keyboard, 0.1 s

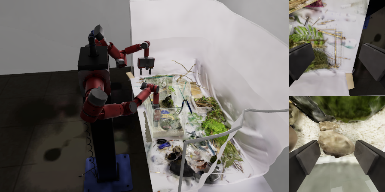R 80 1241 1461, -2 99 -16, 14 -16 -98, 61. L 10 1167 2083, -5 98 -22, -95 -11 -28, 77. Camera 1308, 0 56 83, 100 0 0

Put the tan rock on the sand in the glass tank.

R> z4
